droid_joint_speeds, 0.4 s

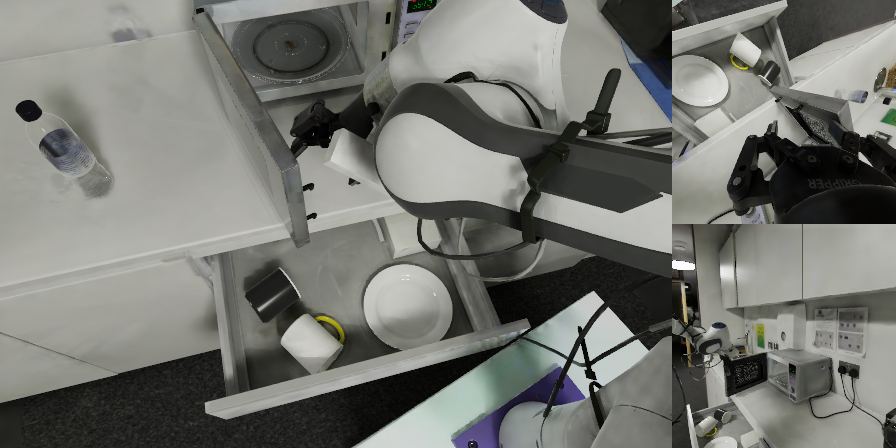R joints 18 -27 -6 -144 24 142 37, 485 144 620, 35 37 -86, 56 65 51, 88. Camera 170 305 1118, 40 -23 -89, -50 -86 -1

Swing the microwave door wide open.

[0.18, 0.24, 0.02, 0.23, 0.13, -0.04, -0.20, 0.00]
